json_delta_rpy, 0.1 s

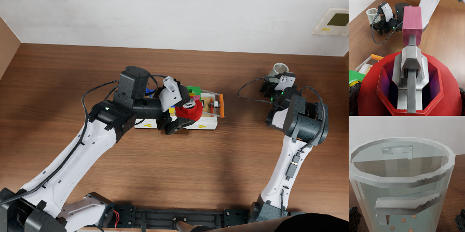R 580 -420 29, 98 -15 -15, -16 -99 -1, 88. L 276 -4 273, 24 -87 -43, -96 -27 1, 79. Camera -32 33 836, 45 0 -89, 3 -100 2

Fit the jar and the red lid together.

{"right": {"position": {"x": 0.4, "y": -0.1, "z": 0.5}, "grip": 1.00}, "left": {"grip": 0.42}}
